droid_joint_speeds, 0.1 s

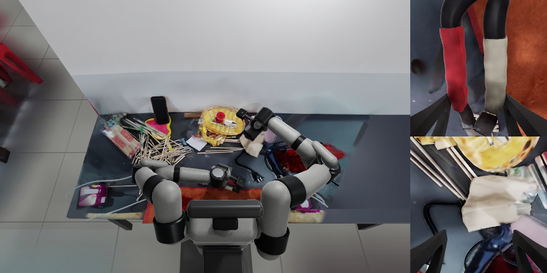R joints -49 48 -47 -108 42 75 -17, 477 -176 171, 23 11 -97, 73 -68 10, 68. L joints -43 27 -89 -122 -40 68 -73, 268 -24 53, -2 1 -100, -91 41 2, 53. Camera -145 35 1221, 50 1 -87, -1 -100 -2

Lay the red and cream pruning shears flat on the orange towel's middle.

[0.00, 0.00, 0.00, 0.00, 0.00, 0.00, 0.00, 0.23, 0.09, 0.10, -0.39, -0.35, -0.12, 0.52, 0.19, 0.87]
